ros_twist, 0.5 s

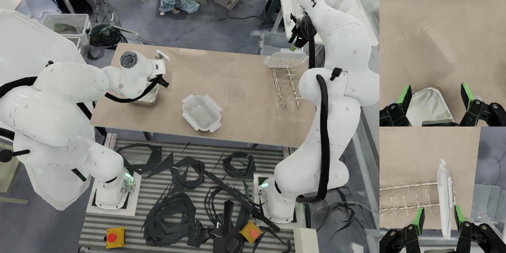R 677 -436 203, -5 21 -98, 100 4 -5, 50. L 475 230 99, 46 -17 -87, -53 -84 -11, 81. Camera -230 25 991, 45 3 -89, 8 -100 1

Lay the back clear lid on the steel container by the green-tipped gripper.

right_twist: {linear: {x: 0.006, y: -0.031, z: -0.004}, angular: {x: 0.00, y: -0.02, z: 0.05}}
right_gripper: {position: 0.050}
left_twist: {linear: {x: 0.000, y: 0.000, z: 0.000}, angular: {x: 0.00, y: 0.00, z: 0.00}}
left_gripper: {position: 0.081}
